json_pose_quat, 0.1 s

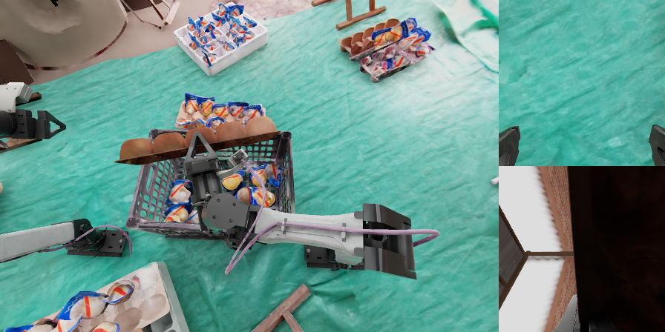R 205 -7 388, 95 28 16, 14 9 -99, 3. L 272 443 310, 48 0 -88, 1 -100 1, 90. Camera -21 -138 788, 38 4 -92, 5 -100 -2
{"right": {"position": [0.205, -0.007, 0.388], "rotation": [0.619, -0.510, 0.402, -0.442], "gripper": 0.003}, "left": {"position": [0.272, 0.443, 0.310], "rotation": [0.002, 0.969, 0.007, 0.246], "gripper": 0.090}}

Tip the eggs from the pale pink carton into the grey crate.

{"right": {"position": [0.210, -0.032, 0.408], "rotation": [0.591, -0.555, 0.384, -0.442], "gripper": 0.000}}
